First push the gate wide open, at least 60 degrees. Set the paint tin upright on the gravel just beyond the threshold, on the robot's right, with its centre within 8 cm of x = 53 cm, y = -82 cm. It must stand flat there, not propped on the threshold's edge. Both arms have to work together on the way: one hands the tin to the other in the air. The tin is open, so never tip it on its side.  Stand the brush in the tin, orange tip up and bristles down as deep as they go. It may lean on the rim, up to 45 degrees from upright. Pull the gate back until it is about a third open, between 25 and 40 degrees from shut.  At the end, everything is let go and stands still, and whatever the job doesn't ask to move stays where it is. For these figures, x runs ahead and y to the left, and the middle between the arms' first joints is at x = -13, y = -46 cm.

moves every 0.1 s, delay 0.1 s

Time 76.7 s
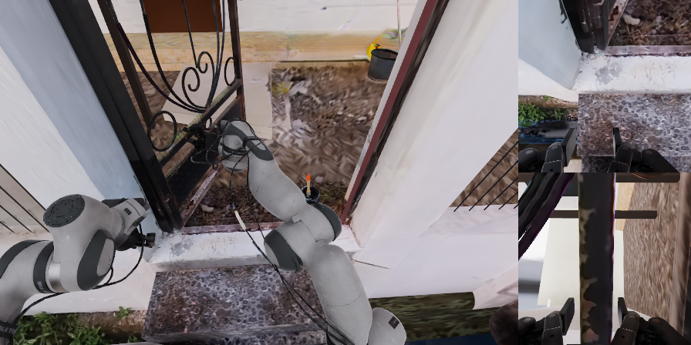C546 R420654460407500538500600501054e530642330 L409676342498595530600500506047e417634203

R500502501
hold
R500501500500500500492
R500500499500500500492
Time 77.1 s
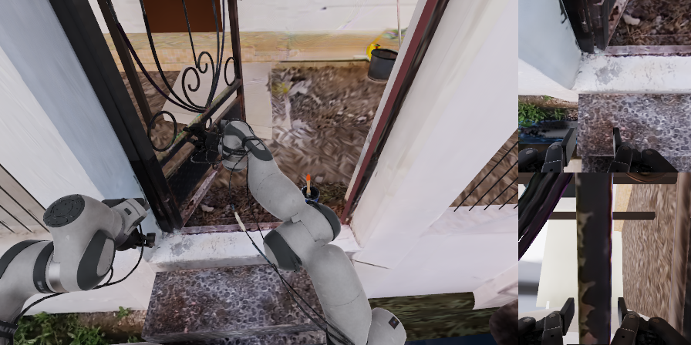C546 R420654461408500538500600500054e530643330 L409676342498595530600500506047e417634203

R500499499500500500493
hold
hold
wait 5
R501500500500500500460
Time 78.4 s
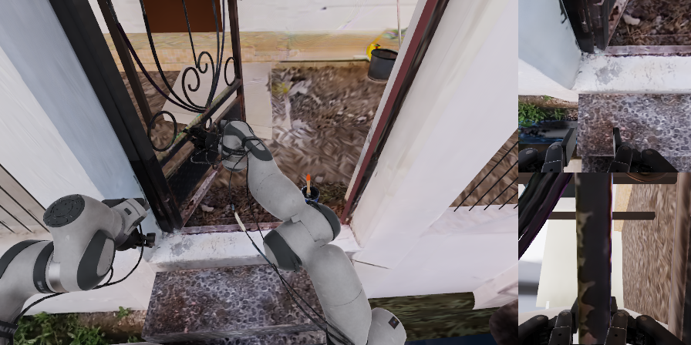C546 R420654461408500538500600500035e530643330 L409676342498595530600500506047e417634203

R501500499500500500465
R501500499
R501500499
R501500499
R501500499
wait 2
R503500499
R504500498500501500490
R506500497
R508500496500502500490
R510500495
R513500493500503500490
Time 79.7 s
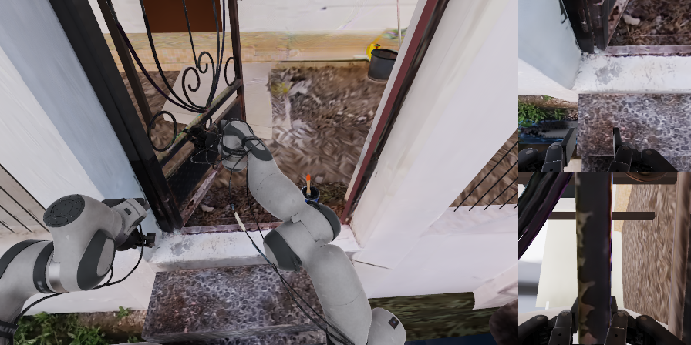C546 R420654461408501539500600500036e530642330 L409676342498595530600500506047e417634203

R516500491500504500490
R519500490500505501490
R522500488500505501490
R524500486500505501490
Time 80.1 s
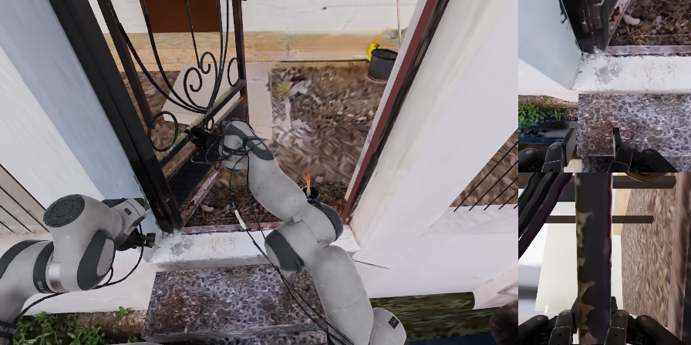C546 R422654460409501541501600499036e531640328 L409676342498595530600500506047e417634203

R527500484500505500490
R528500482500505500490
R530499480500506500490
R531499478500506500490
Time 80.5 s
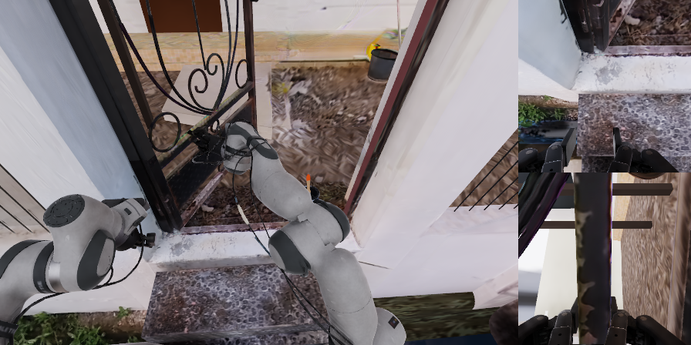C546 R426654458411501545500600499036e533634325 L409676342498595530600500506047e417634203

R531499476501507500490
R531499475501507500490
R531499474501507500490
R530499473501507500490
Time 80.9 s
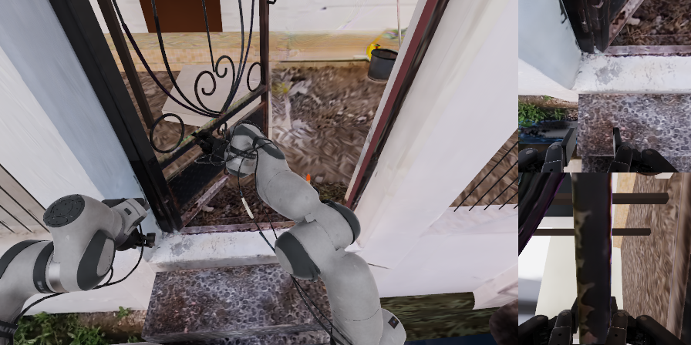C546 R432654454414501550500600499036e537628320 L409676342498595530600500506047e417634203

R528499473501506500490
R527499473501506500490
R525499474501506500490
R523499475501506500490
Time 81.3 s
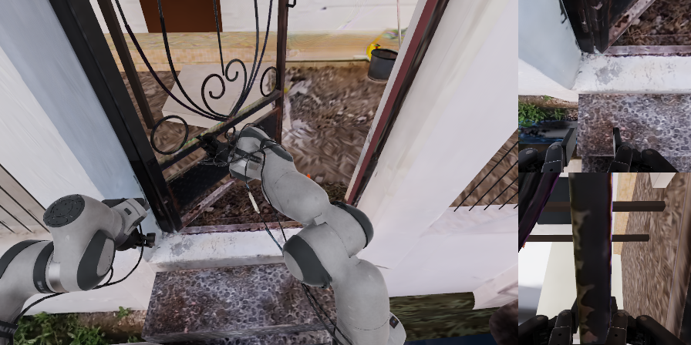C546 R438654449416500555500600499036e540622314 L409676342498595530600500506047e417634203

R520499477501506500490
R517499480501505500490
R513499484501504499490
R511499487501504499490
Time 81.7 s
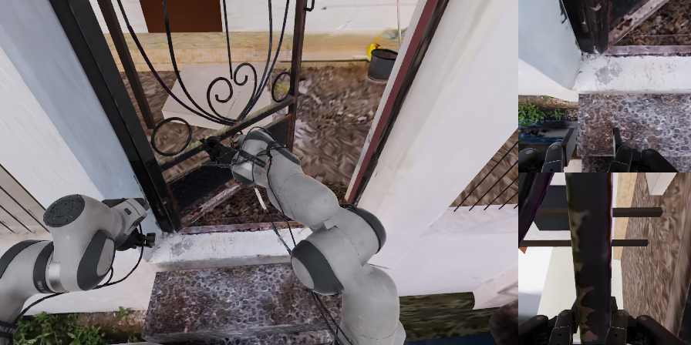C546 R442654444419501558500600499036e544618309 L409676342498595530600500506047e417634203

R509499489501504500490
R507498492501503500490
R506498493501503500490
R505498494501503500490
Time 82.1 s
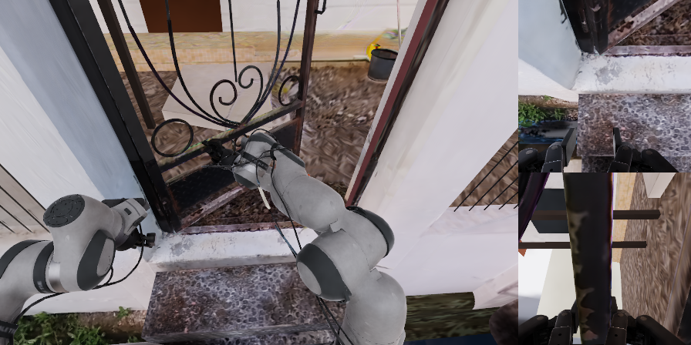C546 R445654441420501560500600498036e546616306 L409676342498595530600500506047e417634203

R505498495502503500490
R505498495502503500490
R504498496502503500490
R504498496502503500490
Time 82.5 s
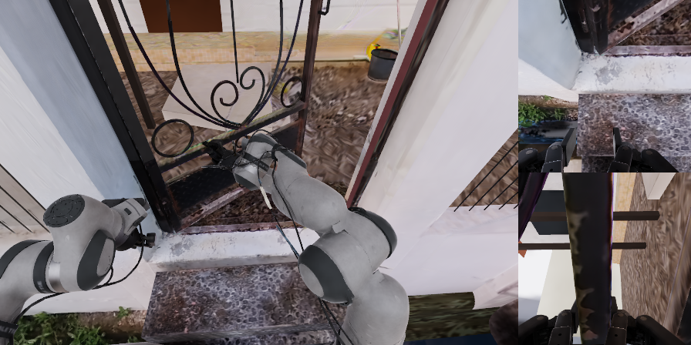C546 R445654440420501561500600498036e546615305 L409676342498595530600500506047e417634203

R504498497
R504498497
R503498497
R503498497
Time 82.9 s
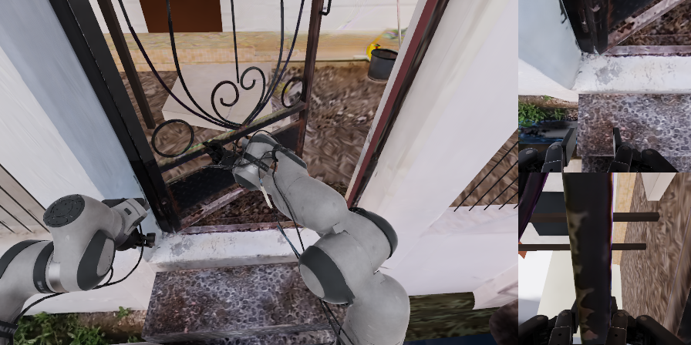C546 R445654440421501561500600499036e546615305 L409676342498595530600500506047e417634203

R503498497
R503498497
R503498498
R502498498
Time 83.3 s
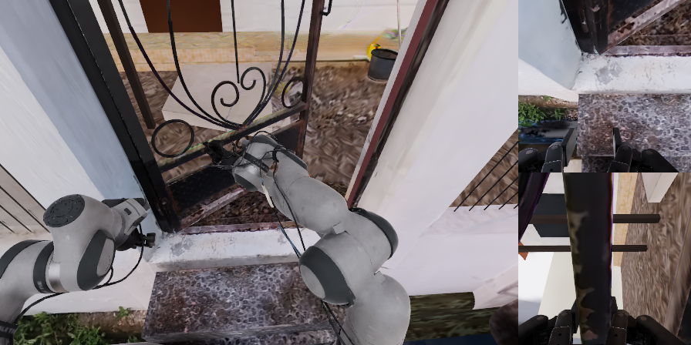C546 R446654439422500562500600499036e546615304 L409676342498595530600500506047e417634203

R502498498
R502498499
R502498499
R501498500
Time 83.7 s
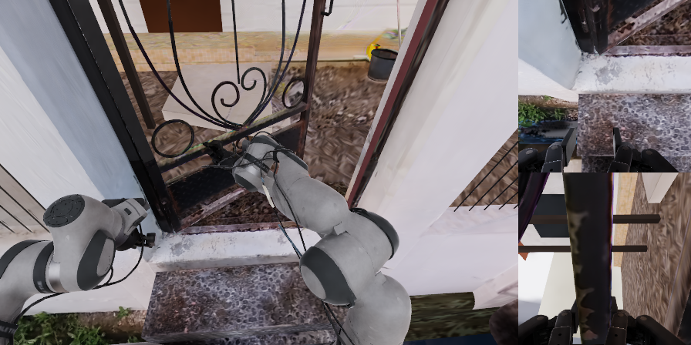C546 R446654439422500562500600499036e547615304 L409676342498595530600500506047e417634203

R501498500
hold
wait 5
R501499501500500500519
R501499501500500500519
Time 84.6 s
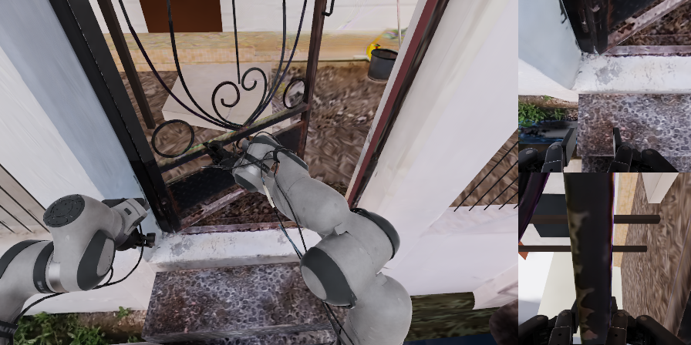C546 R446654439422500562500600500035e547615304 L409676342498595530600500506047e417634203

R501499501500500500519
R500499501499500501512
R498503501
R497506502
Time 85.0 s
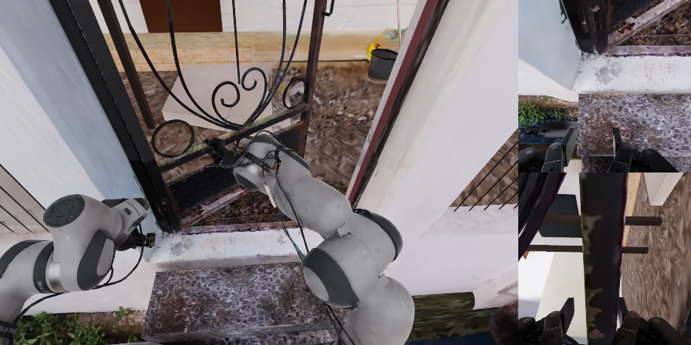C546 R447652438422500563501600501055e548614303 L409676342498595530600500506047e417634203

R497506502
R496504503
R496502503
R496501503
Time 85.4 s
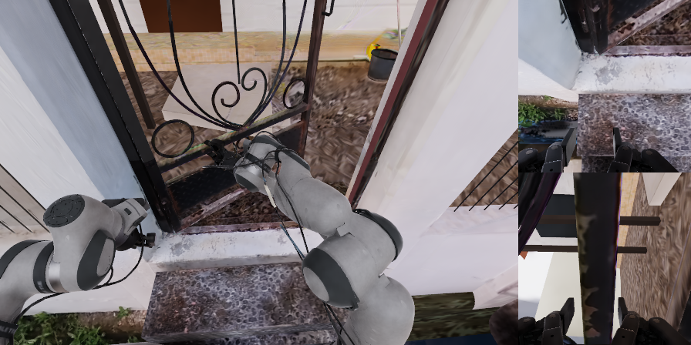C546 R447654438422501563501600501055e548614303 L409676342498595530600500506047e417634203

R496501503
R496499503
R504498497
R513497490
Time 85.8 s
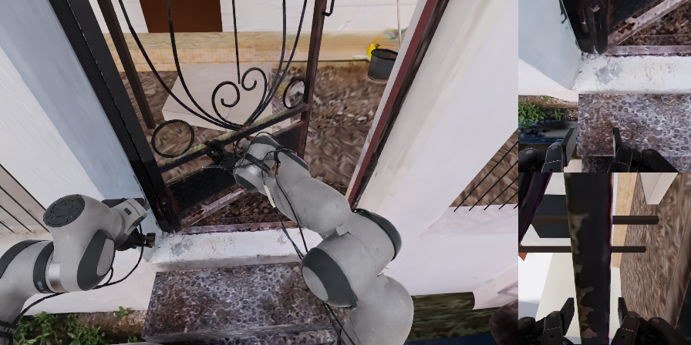C546 R447654438422501563501600499055e547614303 L409676342498595530600500506047e417634203

R522497483
R528497477
R530496473
R526495473
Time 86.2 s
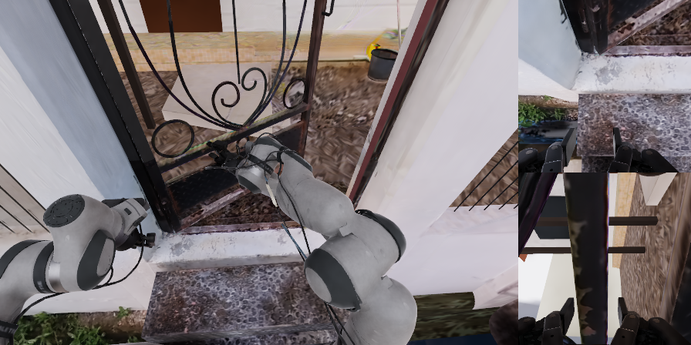C546 R450655437423501563500600498055e549613302 L409676342498595530600500506047e417634203

R523496474
R520497476
R518498479
R517498481
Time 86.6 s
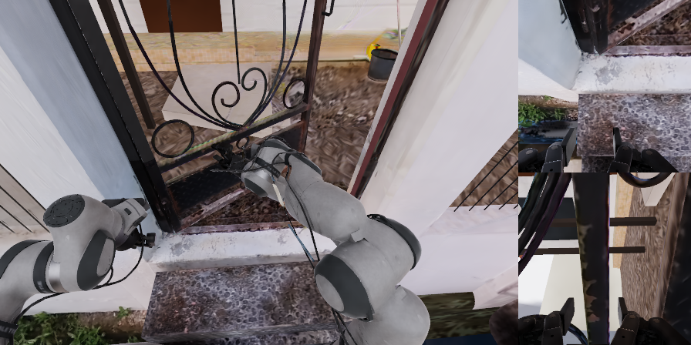C546 R455654433423501563499600498055e553611297 L409676342498595530600500506047e417634203

R516498482502499499500
R515498483503498499500
R515497483503498499500
R514498484503498498500
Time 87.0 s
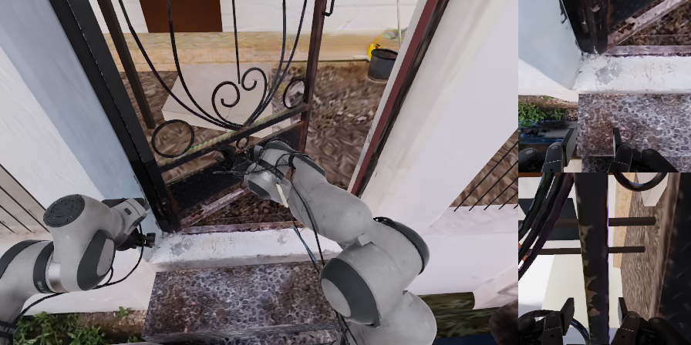C546 R458654431423501563499600497055e555610295 L409676342498595530600500506047e417634203

R512498486503499498500
R509498487503498498500
R507498489503498498500
R507499490503498498500
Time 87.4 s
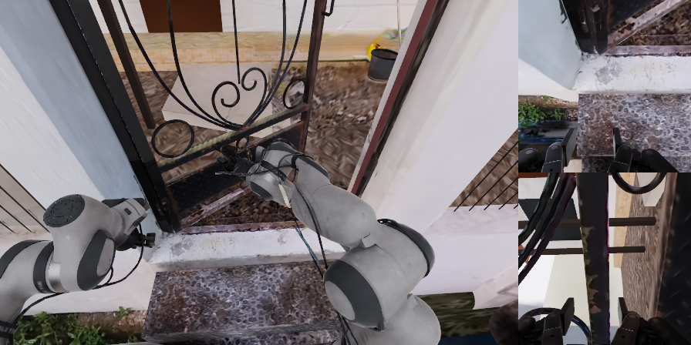C546 R459654430423500563498600497055e556609294 L409676342498595530600500506047e417634203

R507499490503498498500
R507499491502499498500
R505498493
R502498496
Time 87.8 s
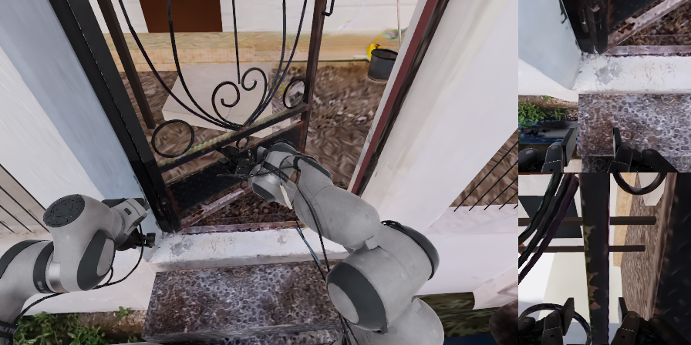C546 R460654428422500563499600499055e557609292 L409676342498595530600500506047e417634203

R500499498
hold
R498502501
R498502502
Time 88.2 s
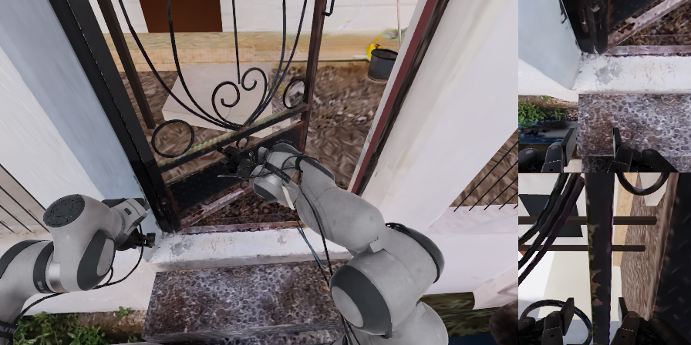C546 R461654427422500562500600500055e558608291 L409676342498595530600500506047e417634203

R498501502
R498501502
R498501502
R498501502
R498501502
R498501502
R498501502
R498501502
R498500502
R499499502
R499498502
R500499502
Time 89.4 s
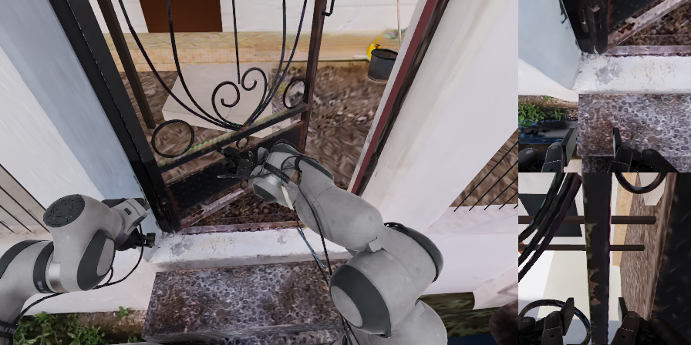C546 R461654427422501562500600500055e558608291 L409676342498595530600500506047e417634203

hold
hold
hold
hold
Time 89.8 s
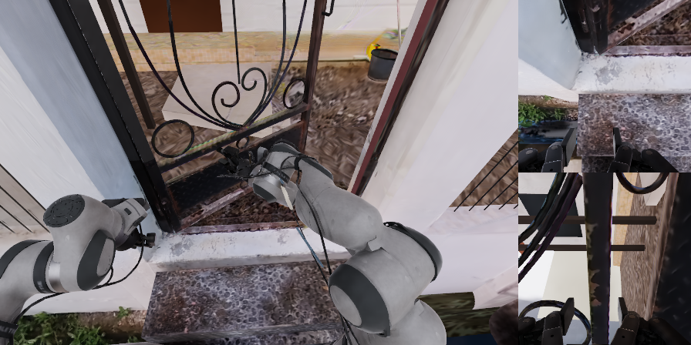C546 R461654427422500562500600500055e558609291 L409676342498595530600500506047e417634203

done
